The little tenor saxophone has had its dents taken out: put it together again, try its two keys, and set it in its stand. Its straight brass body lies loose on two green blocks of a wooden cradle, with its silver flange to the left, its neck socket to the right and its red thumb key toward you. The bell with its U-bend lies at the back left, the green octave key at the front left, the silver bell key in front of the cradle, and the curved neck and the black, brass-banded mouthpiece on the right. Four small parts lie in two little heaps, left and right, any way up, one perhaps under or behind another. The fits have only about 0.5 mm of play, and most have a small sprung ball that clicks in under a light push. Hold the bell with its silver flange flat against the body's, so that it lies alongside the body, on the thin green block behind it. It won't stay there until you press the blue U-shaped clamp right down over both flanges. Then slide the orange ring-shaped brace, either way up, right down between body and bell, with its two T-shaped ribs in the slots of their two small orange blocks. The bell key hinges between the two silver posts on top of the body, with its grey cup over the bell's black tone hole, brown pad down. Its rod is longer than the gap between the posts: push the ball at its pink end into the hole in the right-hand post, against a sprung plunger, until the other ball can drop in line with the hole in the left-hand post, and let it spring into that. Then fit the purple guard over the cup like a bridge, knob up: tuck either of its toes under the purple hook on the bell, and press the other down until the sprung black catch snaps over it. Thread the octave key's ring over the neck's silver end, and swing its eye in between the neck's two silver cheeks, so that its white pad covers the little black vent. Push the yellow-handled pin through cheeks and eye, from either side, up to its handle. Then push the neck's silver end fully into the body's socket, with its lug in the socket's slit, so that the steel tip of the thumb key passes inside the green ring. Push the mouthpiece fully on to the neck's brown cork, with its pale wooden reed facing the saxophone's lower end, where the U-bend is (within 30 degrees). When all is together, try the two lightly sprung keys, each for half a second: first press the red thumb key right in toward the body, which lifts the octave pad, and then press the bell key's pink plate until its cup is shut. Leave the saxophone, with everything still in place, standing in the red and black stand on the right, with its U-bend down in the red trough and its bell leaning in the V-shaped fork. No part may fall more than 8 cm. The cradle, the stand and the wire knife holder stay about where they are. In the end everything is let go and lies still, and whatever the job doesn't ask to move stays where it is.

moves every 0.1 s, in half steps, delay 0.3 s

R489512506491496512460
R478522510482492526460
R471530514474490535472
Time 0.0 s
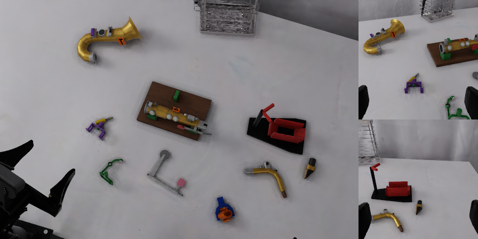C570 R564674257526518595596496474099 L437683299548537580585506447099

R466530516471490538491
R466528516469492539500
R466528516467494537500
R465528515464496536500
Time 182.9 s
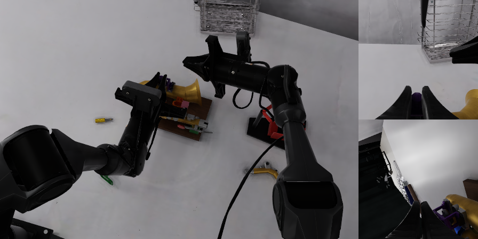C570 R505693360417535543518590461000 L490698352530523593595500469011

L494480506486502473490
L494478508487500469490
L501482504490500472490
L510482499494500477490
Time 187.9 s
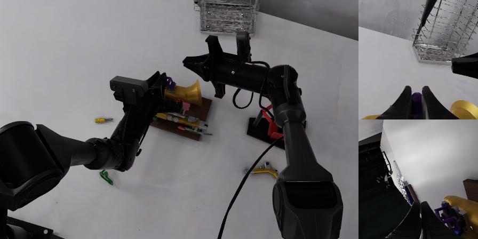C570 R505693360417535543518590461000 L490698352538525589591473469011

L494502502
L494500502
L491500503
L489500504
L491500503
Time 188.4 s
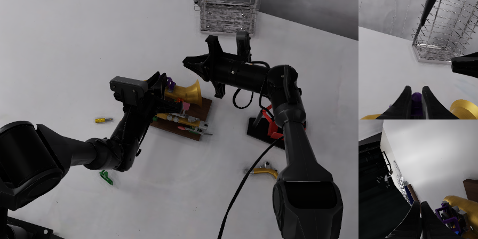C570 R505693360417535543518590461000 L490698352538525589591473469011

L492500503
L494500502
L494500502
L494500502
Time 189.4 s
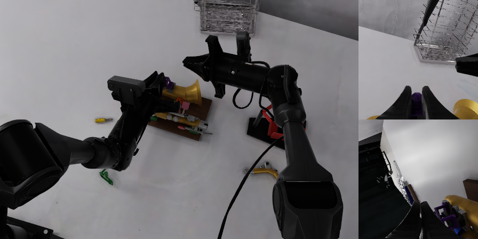C570 R505693360417535543518590461000 L489698353538525589591473469011

L510502499505500520490
L514504497506500530490
L515506499508500533490
L513508500507500531490
L512512498508500529490
L508516497503500520490
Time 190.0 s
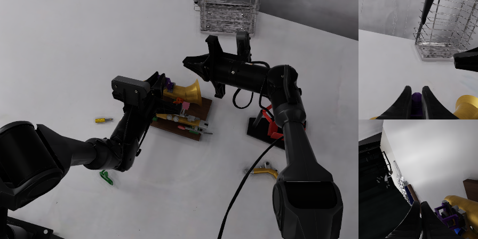C570 R505693360417535543518590461000 L490698352536526589593483467011

L503520497499500515490
L501522497497500510490
L501520497496500508490
L501520497496498506490
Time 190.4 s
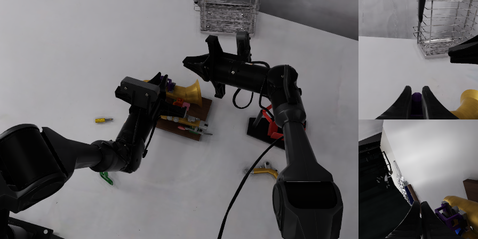C570 R505693360417535543518590461000 L491698352533527590594496466011

L501518497496498506490
L501518497496498506490
L501520497496500506490
L501518497496500506490
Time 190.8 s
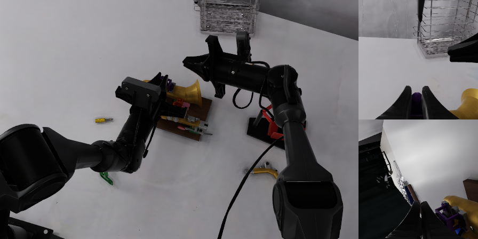C570 R505693360417535543518590461000 L491699352533527590594498466011

L501516497
L501516497
L501514497
L501514497
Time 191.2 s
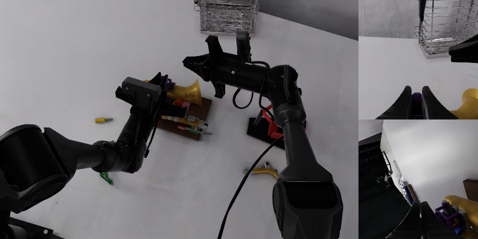C570 R505693360417535543518590461000 L491699352532527591595498468011

L501516497
R520488478502496489537 L501510497499502503514
R538478457505490479537 L502504499500502500509
R541474449508488474527 L502500499499502498506
R552466443511486471507 L504494499
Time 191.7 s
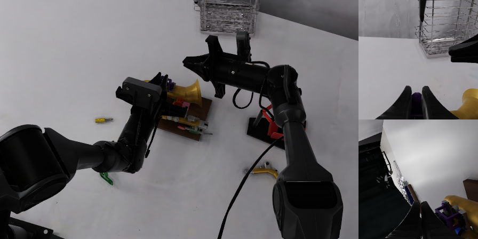C570 R505693360417536543519590461005 L491699352531527591595498468011

R554466436510484467500 L504494499
R545474442507484472500 L504494499
R548478436506484470500 L495488474498500494500
R552480431508484468500 L487480452495500491500
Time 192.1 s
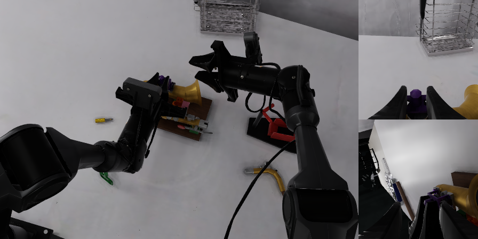C570 R511689353420545540532588466036 L491700352531528591595499468019

R544486440505486473500 L486480450494500489500
R548488436506484470500 L485474459486498479500
R552492431507484466500 L486468471480496469500
R544496440505486471500 L488470479481496471500
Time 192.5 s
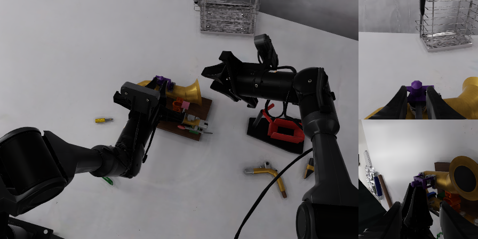C570 R518684345425555537548583473036 L489700348531530590595499468019

R550500438506486470500 L491468480480496469500
R555506434508484468500 L488464479479494465500
R548508443505486473500 L490464484482494468500
R551514441506486470500 L488464485482492468500
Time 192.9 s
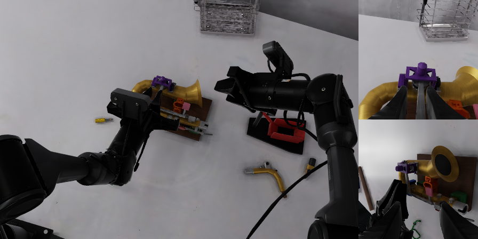C570 R525682336432565534562576481036 L487700342533538586594488469019

R554520436508486468500 L486464484480492467500
R548518445506488470500 L487466488483492470500
R552526448508488469500 L487468488482490468500
R555532446510488467500 L486468486480490469500
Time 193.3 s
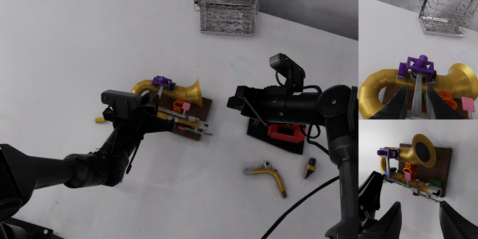C570 R531683327439573531574566489036 L485698338536545582593472474019

R552532450508490469500 L487468488483490470500
R553538447508490469500 L486468486481490471500
R555542446508490468500 L486470484480488469500
R554542449508490469500 L486470486481488471500
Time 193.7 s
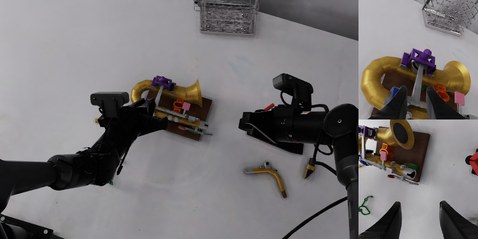C570 R538687317448580530584555498036 L483697335539551577589458483019

R554548449508488469500 L484472484481488471500
R554552449510488469500 L484472484479488469500
R547546454509490471500 L486472486482488473500
R547548454509490471500 L485474482477486470500
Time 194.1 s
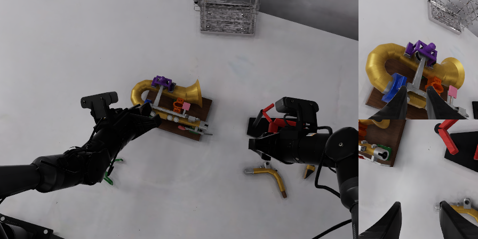C570 R545693309459586530591541505036 L481696331541556572584446494019

R549550453509490471500 L484474478474486469500
R550552455509490471500 L479478476469482466500
R547548458508490474500 L478480474467480467500
R540542464507492476500 L480482473468480469500
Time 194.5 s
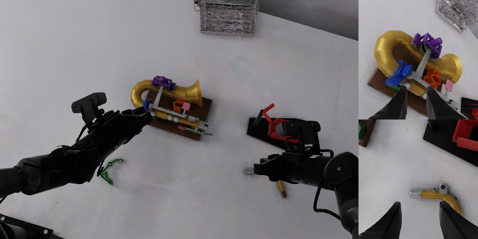C570 R551701301469590532595528513036 L478695328544561566577436508019

R535536468506494481500 L480482473467480472500
R529530475505496483500 L480486473465478472500
R524524479504496488500 L478488474465478472500
R519518483505498490500 L478492474463476475500
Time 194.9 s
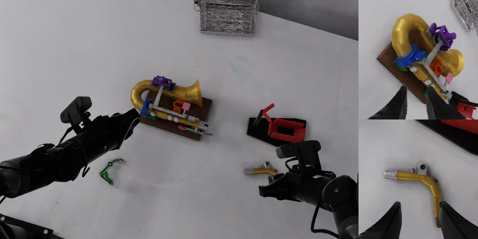C570 R557709294479592534597515520036 L475694323547567557565430529019

R518516485503498490500 L478494474464474477500
R516512486504500492500 L478496474463474479500
R515510488502500495500 L478498474464474481500
R511508490 L478500474464474483500
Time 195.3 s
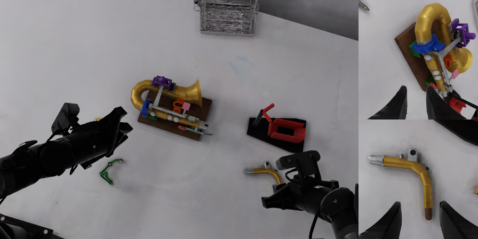C570 R560713291483592535597509523036 L471695317550573547552432552019

R510506492501502496500 L479502476465474485500
R508506493 L479504476463474486500
R508506493 L479504478464474487500
R506506492 L479506478462472490500
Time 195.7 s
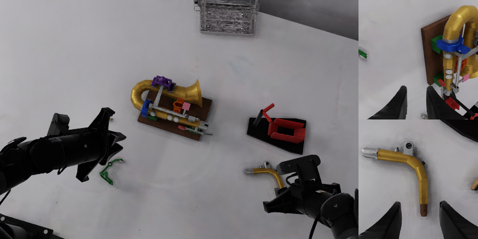C570 R561714290485592536597506525036 L468697312550579536538443573019

R506506492 L479506478462470490500
R506504492499500498500 L479510478461470492500
R506504492 L479512478462472494500
R506504494 L479516478460472495500
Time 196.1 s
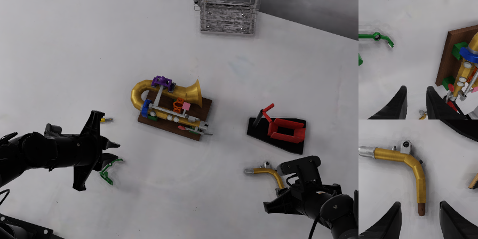C570 R562715289486592536597505524036 L465700308551583524524460588019

R504504494 L480516479461474497500
R503502497 L485510486472480499500
L488506489476482498500
L488504491478482499500
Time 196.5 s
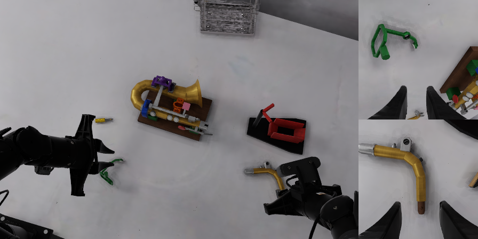C570 R562715289487592536597504525036 L462702304550585513509480597019

L487506492477482500500
L490502497483486500500
L491502499483486500500
L491502499483484500500
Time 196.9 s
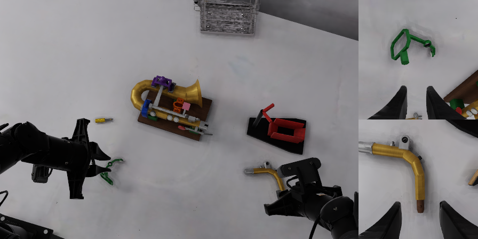C570 R562716288487592536597504524036 L460704301550586504500495600019

L490504497479482501500
L492500501483484500500
L495498504491488499500
L496494508498492501500
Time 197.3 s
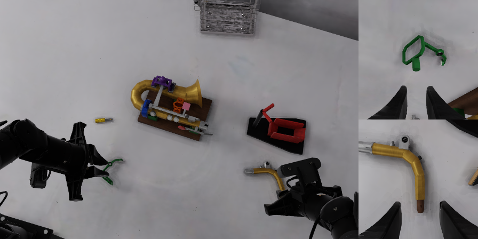C570 R562716288487592536597504524036 L458706299551586497494507600019

L499494509
L499494509
L499494509
L499494509
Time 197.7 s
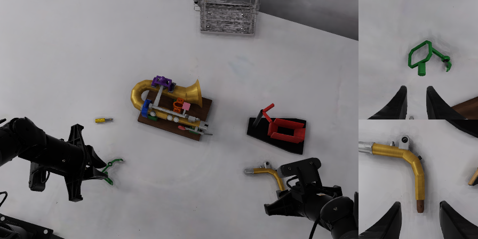C570 R562716288487592536597504524036 L458707298551586493489514598019

L498496507
L498496507
L499498504
hold
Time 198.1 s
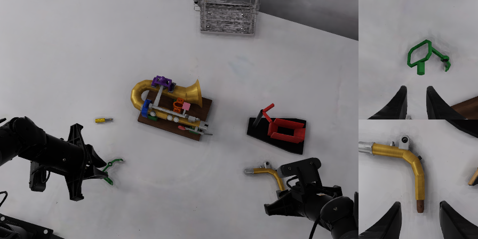C570 R562715288487592536597504524036 L458707298551586494487515598019

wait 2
R496508512502500499493 L500516500502502499508
R492514524502500499493 L501528497502502499508
R490520531500500500495 L501536496502504499505
R490520531 L500538489
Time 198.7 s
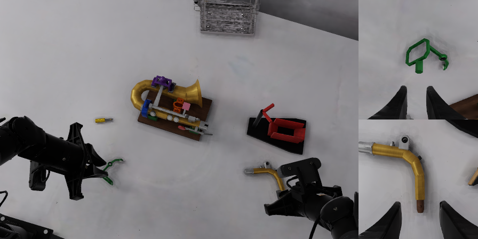C570 R562715289487592536597504524035 L458706299551586495487513598021

R491516529 L500534489
R493510522 L500524489
R493512517 L503520490
R495516515 L507520489
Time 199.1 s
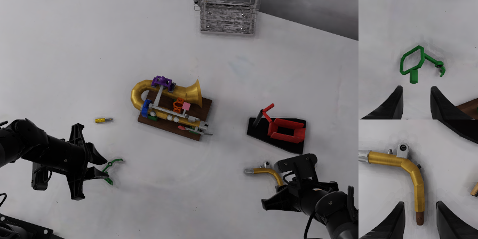C570 R561718292488592536597503524029 L458710299551586496488511599027

R495518515 L509522488
R495520517 L508524487
R495516517 L508522487
R496510512 L504516488
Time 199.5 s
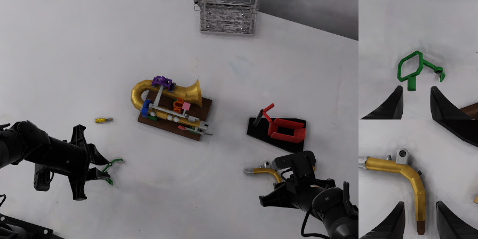C570 R561720293488592536597504523029 L458712300551586497488511599027

R497506510 L502512487
R496504508 L500510487
R496504508 L500510487
R496504508 L500510487
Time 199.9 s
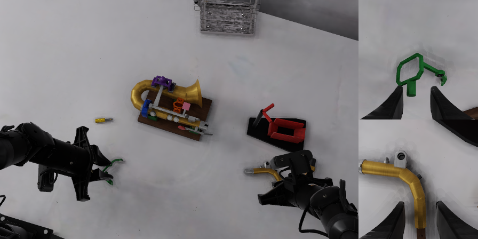C570 R561722294488592536597504523029 L459714300551586497488511599027

R498502505 L500508489
R499502504 L500504494
hold
hold
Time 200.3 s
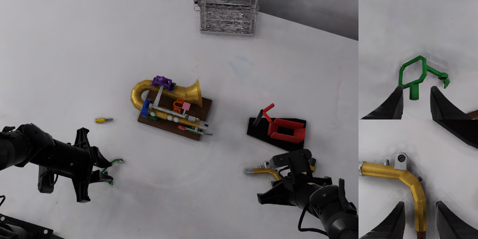C570 R560722295488592536597504523029 L459715299551586496488512599027

hold
hold
R500500500502500499470 L500500500501500502473
R499500498502500499470 L500500500501500502473
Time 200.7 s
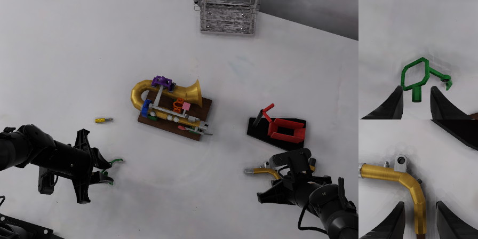C570 R560722295488592536597504524029 L459715298551586495488512599027

R499500498500500500485 L500500500500500500487
R499502496498500501489 L498500501500500500492
R498502494498500501489 L498502501501500502492
R499500496498500501489 L498500501500500500492
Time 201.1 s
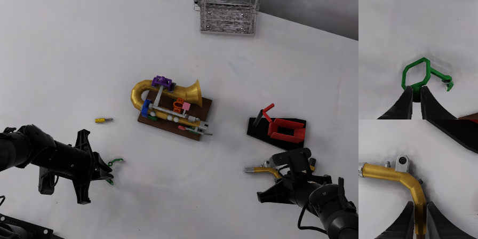C570 R560722296488592537597503524011 L460715298551586495489512599009

R499500496
R499502496
R492476494 L500476500
R484452491500496500490 L502452499
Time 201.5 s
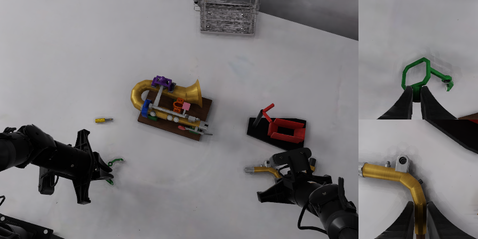C570 R560722296488592537597503523011 L459715298551586495489512599008

R458444496500494500490 L528440501503506497492
R434448500500490500490 L554438504507510491492
R419454505502490499490 L572442506509514488492
R445466507502494499490 L553458505507510491492
